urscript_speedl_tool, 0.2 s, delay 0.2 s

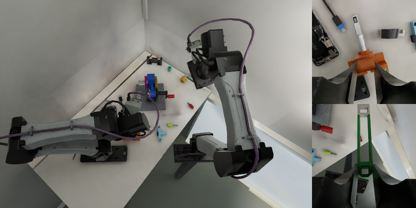R 175 595 407, -6 86 50, 93 -14 35, 25. L -100 754 274, 15 83 53, 96 1 -29, 29. Camera 837, 1 88 47, 100 -1 0

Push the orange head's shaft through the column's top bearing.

speedl(in_tool([0.000, 0.000, 0.000, 0.00, 0.00, 0.00]), a=5) # right
rq_move(224) # right
speedl(in_tool([0.000, 0.000, 0.000, 0.03, -0.02, 0.02]), a=5) # left
rq_move(215) # left
